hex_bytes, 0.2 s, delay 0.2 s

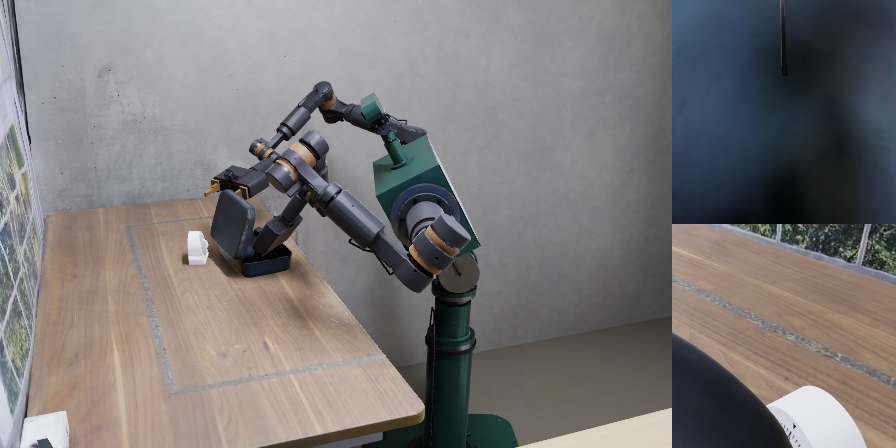R -342 628 1957, -52 17 -84, -85 -5 52, 72. L -216 778 1866, -52 81 26, 45 0 89, 59. Base. Camera 807, 0 34 94, 100 0 0

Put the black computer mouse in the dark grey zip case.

800800800800800800019800800800800800800560800800800
